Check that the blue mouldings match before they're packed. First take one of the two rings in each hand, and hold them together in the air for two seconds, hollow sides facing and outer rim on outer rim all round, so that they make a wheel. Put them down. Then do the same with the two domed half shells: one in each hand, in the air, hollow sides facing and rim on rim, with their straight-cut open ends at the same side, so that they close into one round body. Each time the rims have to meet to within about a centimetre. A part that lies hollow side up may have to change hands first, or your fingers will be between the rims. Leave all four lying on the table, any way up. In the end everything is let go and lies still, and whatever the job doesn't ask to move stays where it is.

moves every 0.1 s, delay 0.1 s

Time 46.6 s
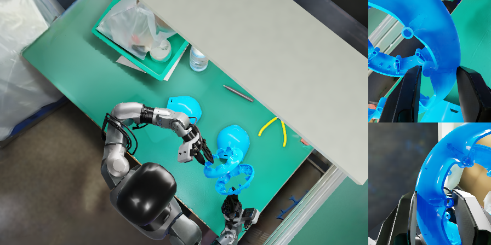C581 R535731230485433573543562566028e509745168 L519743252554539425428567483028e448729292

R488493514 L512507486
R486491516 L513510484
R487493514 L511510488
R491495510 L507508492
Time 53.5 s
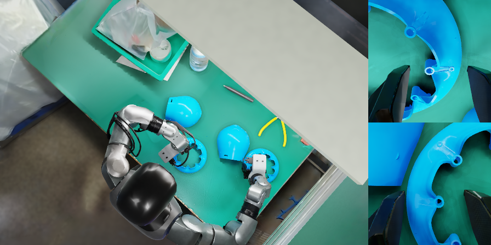C581 R564790252497588548599508491048e540735197 L495789271501600502438499578047e454731291

R505497502
R503498501
hold
hold
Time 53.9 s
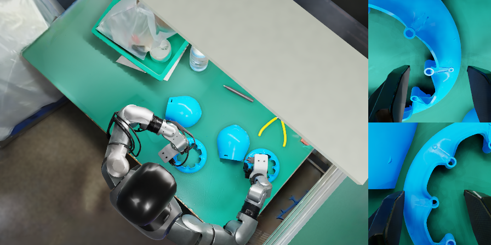C581 R565790252500588548599506489048e540735197 L494789271501600502438499579047e454731291

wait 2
R500499499 L500497500
R499497498 L500494500
R499497498 L501491499
R498498497 L501490499
R498499498 L501490499
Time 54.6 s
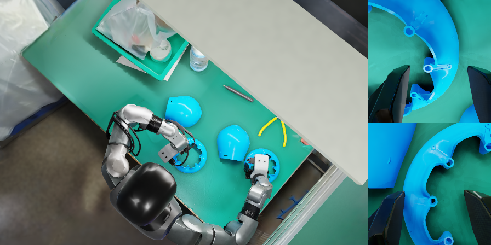C581 R566788252501587548599505490048e541734196 L494788271501600502438499579047e453730291

R498498498 L501490499
R499499498 L501491498e502488503
R498499498 L501492499e502487503
R499500498 L498496498
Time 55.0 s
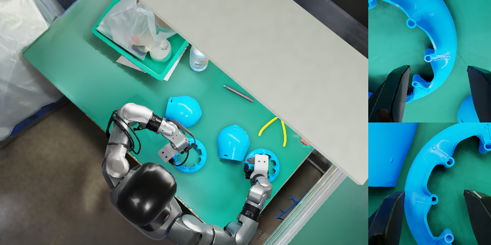C581 R566788252501587548599505490048e541734196 L495784272501600503438499579047e453728292

R499499498 L498498497
R499499497 L499496498
R498499497 L500494499
R498499498 L500494499
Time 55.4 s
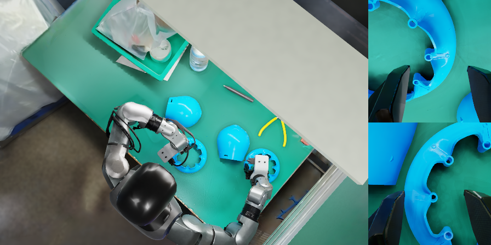C581 R566787251501588548599505490048e541734195 L494784271501600502438499579047e454726292

R498499498 L500493499
R499499498 L501493499e502488502
R499499498 L501493499e502487502
R499499498 L499495499
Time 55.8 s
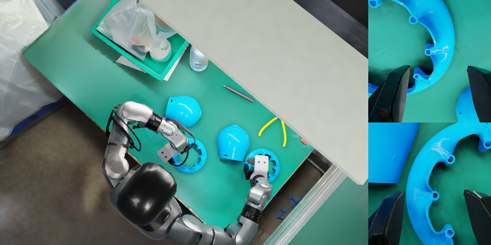C581 R565787251501587548599505490048e541733195 L495781272501600503439499579047e454724292

R498499498 L497496498
R498499497 L499495499
R499500498 L500496499
L501497499
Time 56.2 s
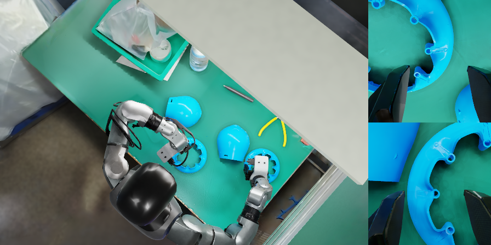C581 R565786250501587548599505490048e541733194 L494780271501600502438499579047e454722293

L501498500
L501498499
L501498499
L501498500
hold
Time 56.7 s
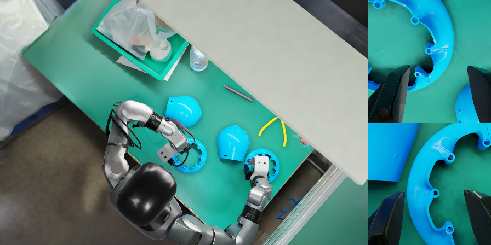C581 R565786250500587548599505489048e541733194 L494780271501600502438499579047e454721293

hold
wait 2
R499498498 L498497502499498499500
R499496497 L496494504499496498500
R499492496 L492494509496492496500
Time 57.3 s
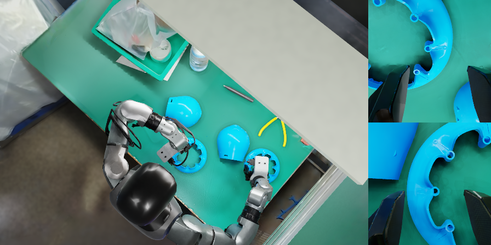C581 R565786250500588548599506489048e541733194 L494779272501600501437500578047e452721293

R500489497 L489496513494490494500
R499487494501499501500 L482500523488482490500
R497486492502499502500 L478502529485476487500
R493485488503499505500 L476503536483470485493
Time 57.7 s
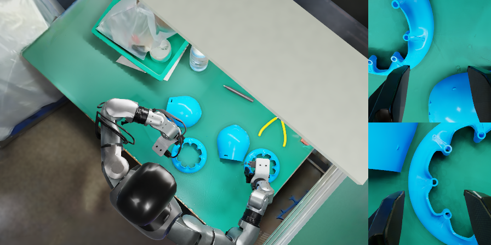C581 R565783247500588548599506489048e541731191 L488778279510599493423512563047e441719293

R489483487505499508500 L479503536482469483493
R484482487508500512492 L481503535481468483491
R480481489510500515492 L483503535480467482494
R476484495512500517488 L485502535480466482492
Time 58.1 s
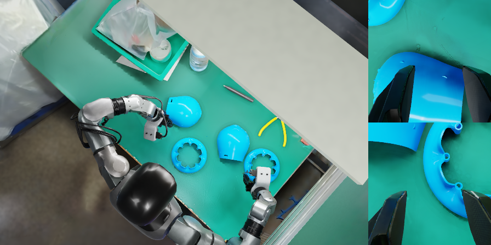C581 R561779240490585551598518488043e540728185 L480779292534592481411538524038e425716289

R474486499513500518492 L485502535481465483494
R472492507514501519489 L487503533481465483492
R470497513515502519493 L489503532481464483494
R471504519514503518493 L492503530481464483494
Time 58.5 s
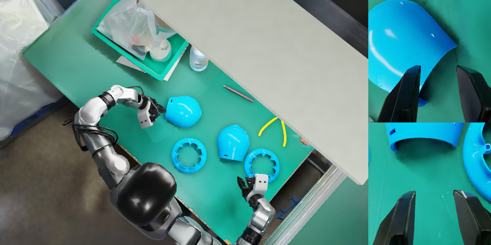C581 R551776240472573562591542491029e537729180 L475781303561577481421556476028e422719287

R474508521512504517500 L494502529481464484500e496522495
R478510522509503513500 L496502528481465484500e495522494
R481512520507503510500 L500498529483465483500
R486511516505502507500 L503495525487470485500
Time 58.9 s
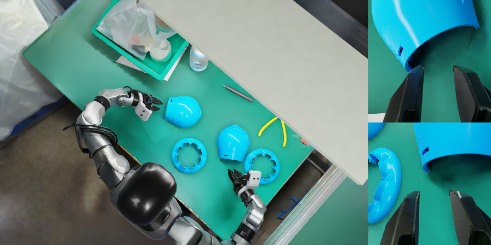C581 R543778246463559572581558494024e534736181 L474784310577563492447557437024e421726286

R489510514504501506500 L500500519488474489500
R494506508502500503500 L499501511492485494500
R496504503 L498502505496493497500
R497501500 L497502502
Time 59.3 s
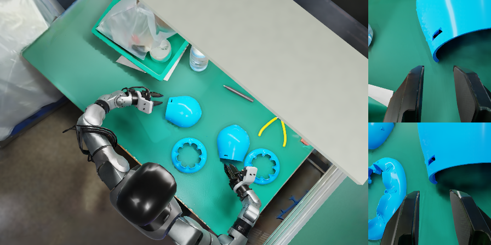C581 R540782251461552576577564495024e533740184 L476782317586550509478552418024e420729285

R497500501 L496503500
R497500501 L495503500
R497501501 L495503499
R497500501 L496502500
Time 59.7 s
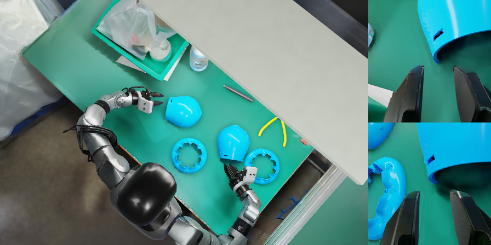C581 R539782251461552576577564495024e533740184 L475783317586550510479552417024e420729285

R499500500 L498501500
hold
hold
hold
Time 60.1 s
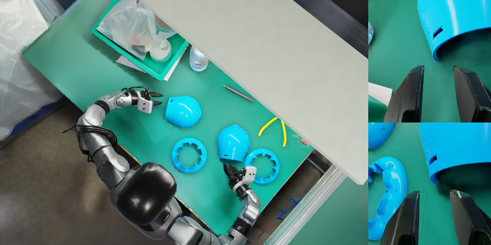C581 R539782252461552576577564496024e532741184 L475783317586550510480552417024e421730285

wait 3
R495507509 L511506504
R490514519 L522513507
R489515522 L524515509
R492514517 L518512508
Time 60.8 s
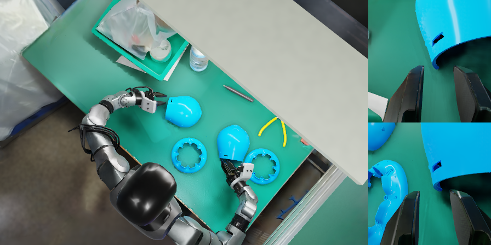C581 R536784256460551576576565497024e532743187 L480786318586550509479551417024e423733285

R494510511 L512507506
R496507508 L509505503
R498503505 L506502502
R499501503 L504500501
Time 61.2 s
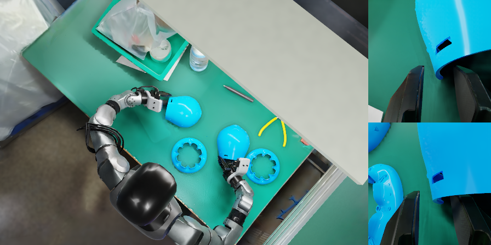C581 R534788259460552576576564496024e531745190 L483789320586551510480551417024e427736286

R500500502501500499477 L503499501501500500477
R500499502501500499477 L504499500501501500477
R499499502501500499491 L504499500501501500491
R500501501499501499494 L502500499
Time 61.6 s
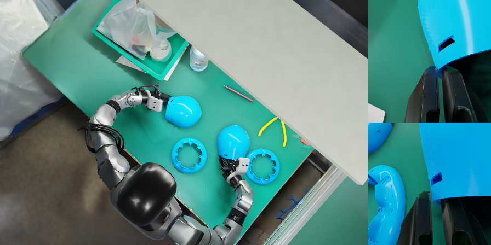C581 R534787260460551576576565497007e531745190 L484789320586551511480552417004e428736286

R500501501499500499494 L502500499
R500501500500500500494 L502500499
hold
hold
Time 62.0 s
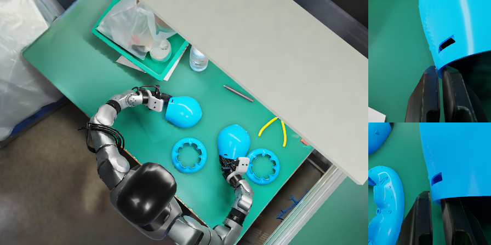C581 R534787260461551576577564497007e531745190 L484788320586551511480552417004e428736286

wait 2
R500499500 L500499500
R500497500 L500497500
R500493500 L499494500
R500490500 L499490501
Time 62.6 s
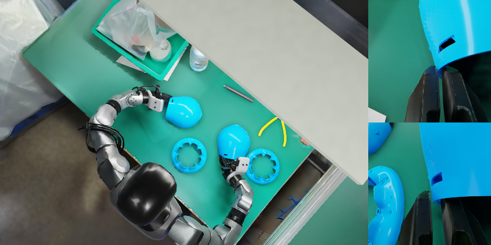C581 R534787260461551576577564497007e531745190 L484788320585551510479552417004e428736286

R500491500 L500492501
R500492501 L500495501
R501494501 L500498501
R501494501 L500498501
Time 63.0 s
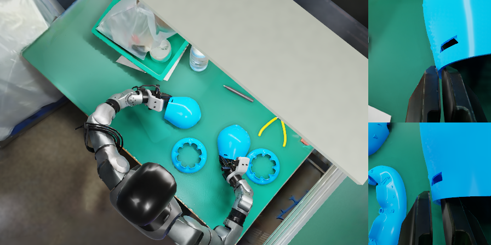C581 R534786260461553575577563495007e531745190 L484787320585551510479552417003e427734286

R501495501 L500498501
R500495501 L500498501
R500497501 L499498501
hold
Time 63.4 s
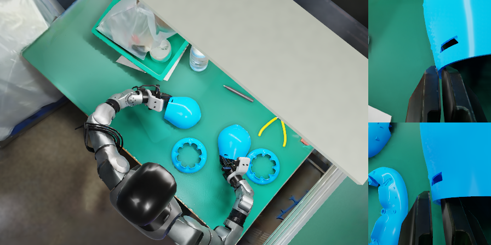C581 R534785260461552576577564496007e531745190 L484786320585551510479552417003e427734286

hold
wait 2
L500504501
L500508500
L500508500
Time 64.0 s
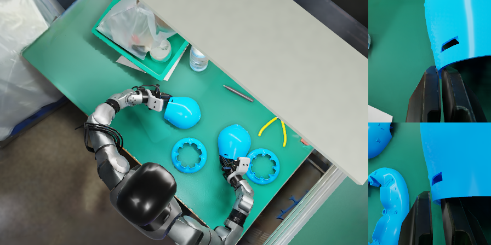C581 R534785260461552576577564496007e531745190 L485786320586550511479553417003e427734286

L499507499
L498506498499500502521
L498506498499500502521
L499504498499500501513
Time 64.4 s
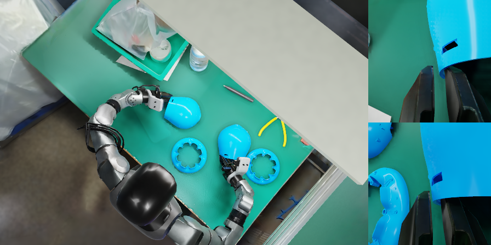C581 R534785260461552576577564496007e531745190 L485787321586550511480553417015e428735286

L500503498
L500502498
L500502499
hold
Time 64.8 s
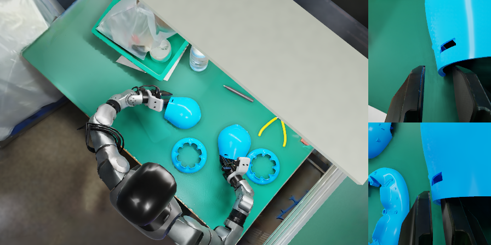C581 R534785260461552576577564496007e531745190 L484788320585551511480552417022e428735286

hold
hold
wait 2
L503500500502501500500
L504501500503502500500
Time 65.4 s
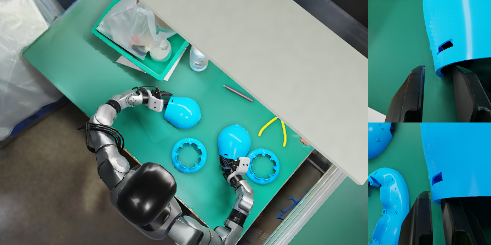C581 R534785260461552576577564496007e531745190 L484788320585551510479552417022e428736286

L505500500503502500500
L505500501503502500500
L503499501
L501499501
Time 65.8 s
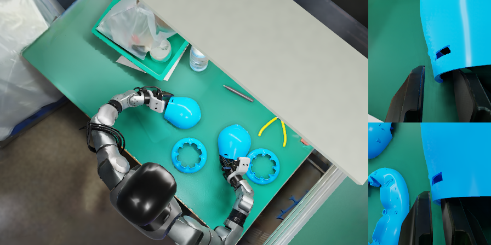C581 R534785260461552576577564496007e531745190 L486789320586551510477554419022e429736286

L500499501501500500478
L500499502501500500478
L500499501501500500491
L499502499500501501494
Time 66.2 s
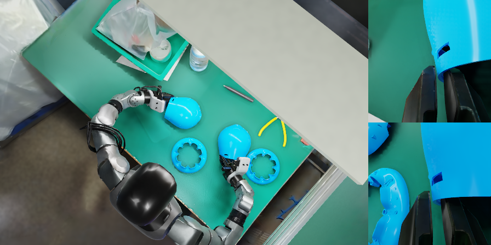C581 R534785260461552576577564496007e531745190 L486788320586549511478556420006e429736286

L499502499500500501494
L499502500500500501495
hold
L499502500
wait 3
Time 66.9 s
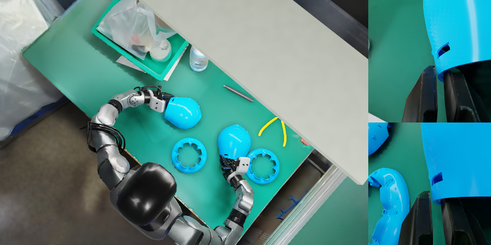C581 R534785260461552576577564496007e531745190 L486788320586550511478556420006e429736286

L499499500
L499496500
L499493500
L499490501
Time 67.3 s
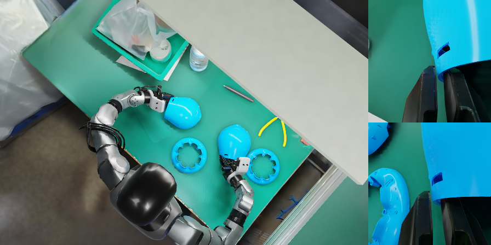C581 R534785260461552576577564496007e531745190 L486788320586551511478555420006e429736286

L501491500
L503493500
L504493501500500497495
L504493502501500497495
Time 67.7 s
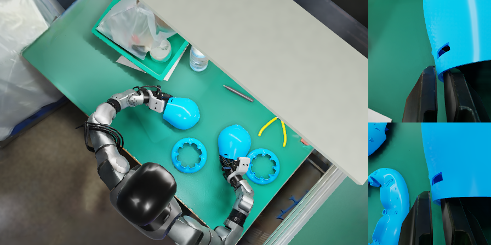C581 R534785260461552576577564496007e531745190 L485787320584553510476554419006e427734287

L504493502501500497495
L504493501501500497495
L503494502501500497495
L503495502
L502496502
L502498501
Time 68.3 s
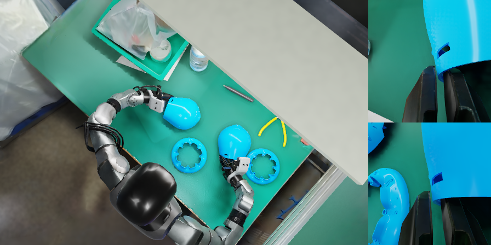C581 R534785260461552576577564496007e531745190 L486786320585551510476555420006e427734287

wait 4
L500497500
L500494500
L501484498498500498495
L502477496496500496495
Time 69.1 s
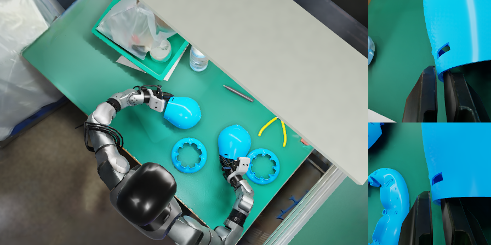C581 R534785260461552576577564496007e531745190 L486784320586550511477556420006e427733287

L510474484486502486495
L518475474478503478495
R500494500 L522476470472501472495
R500488500 L522477472471499471495
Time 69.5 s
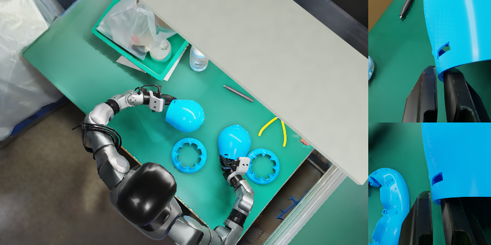C581 R534785260461552576577564496007e531745190 L490776314593536501485543411006e425733286

R496475501503500504494 L522479471469497471495
R493466501506499508494 L521480472469495472495
R486456502515497519494 L520481472468494475495e498524484
R481450504522496527494 L520481472467493476495e498524482
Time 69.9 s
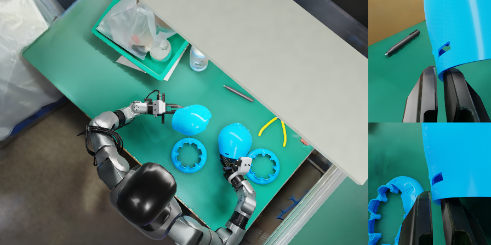C581 R533776261457544579573569501007e532744188 L499770303600502499499508400006e426741282

R478448505527496532494 L521481473466492478495
R479448505528496533494 L522480473466491480495
R479448504529496534494 L520484471464490482495
R480448503528495534494 L520485469464490484495
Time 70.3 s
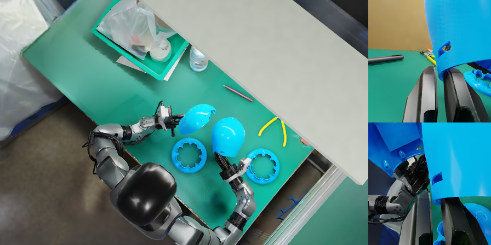C581 R525758263444499583542586529007e529746189 L506764294596479518509465407006e427749275

R480449503528495533494 L519485469464490485495
R481450503528495533494e475521518 L518485468464491486495e512524468
R484457502524496528494e475519518 L515487472470493489495e512521468
R486465500519496522494 L512487477477495491495
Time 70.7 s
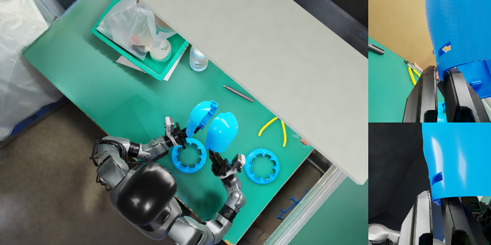C581 R518740265451450571505580560007e523753194 L513760286587477543513425435006e431757267

R491480499511497512494 L507489485488498494495
R494491499505497506494 L503493489496501497495
R496497499 L500495492
R496499499 L501494491501502498495
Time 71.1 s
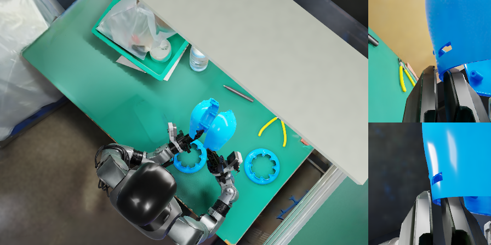C581 R516734265458435564494572569007e518756197 L516758283584480551512416448006e434760262

R496499499 L501494491501502498495
R496500499 L501495491501502498495
R496500499 L501497492
R497500500 L500498495
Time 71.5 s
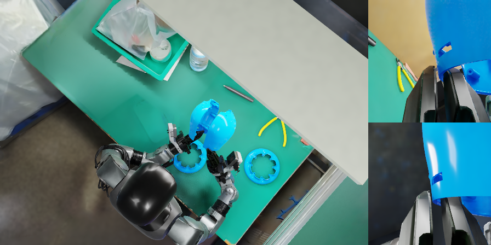C581 R516734265458435563493572570007e518756197 L516758282584479551511416447006e434760261

L500498497
hold
hold
hold
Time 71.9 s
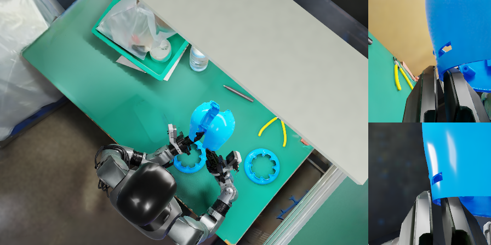C581 R516734265458434562492571570007e518756197 L516757281584478550510416447006e434760261

R495503503 L505498497
R491505506501500500494 L510495494499500499495
R490506507 L511495494
R493506506 L508498495
R496504504 L505500498
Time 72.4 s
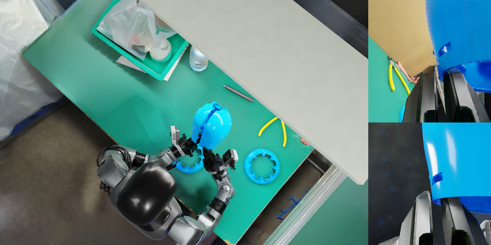C581 R513734266458433561491570570007e516757198 L519755279584477550508415448006e436761260

R499503502 L503500499
R500502501
R500502501
R500502501
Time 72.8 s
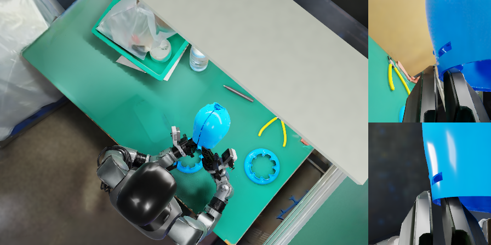C581 R512735267458433561491570570007e516757199 L519755279584478550509415448006e437761260

R500502501
hold
hold
hold
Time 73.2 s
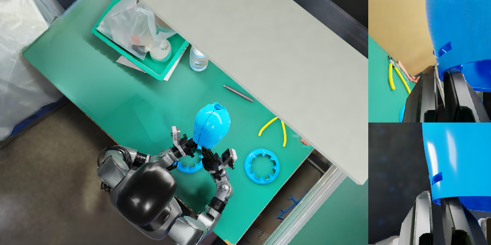C581 R512735267458433562492571570007e516757199 L519755279584478550509415448006e437761260

hold
hold
hold
hold
hold
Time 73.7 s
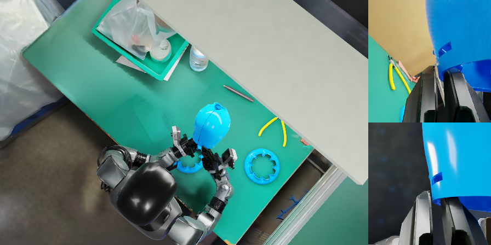C581 R512735267458433562492571570007e516757199 L519755279584478550509415448006e437761260

hold
hold
hold
hold
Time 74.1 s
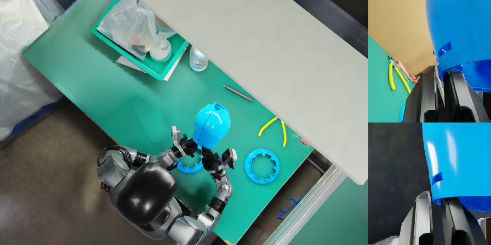C581 R512735267458433562492571570007e516757199 L519755279584478550509415448006e437761260

hold
hold
hold
hold
